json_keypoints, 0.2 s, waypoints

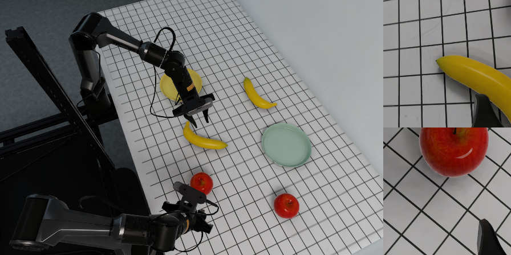R 177 -264 124, 43 30 -85, 64 -77 5, 35. L 309 -5 142, 18 -50 -85, -97 5 -24, 34. Camera 100 -429 918, 19 46 -86, 92 -38 0
{"right": {"points": [124.5, -300.8, 225.5, 159.1, -243.2, 122.4, 194.0, -285.3, 125.1]}, "left": {"points": [288.1, 55.1, 243.0, 282.9, -4.0, 135.1, 335.7, -6.9, 147.9]}}

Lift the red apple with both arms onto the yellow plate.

{"right": {"points": [134.3, -303.8, 220.9, 161.1, -239.6, 119.5, 199.3, -277.4, 119.9]}, "left": {"points": [291.3, 16.8, 235.9, 274.5, -38.9, 127.6, 326.1, -49.4, 138.3]}}
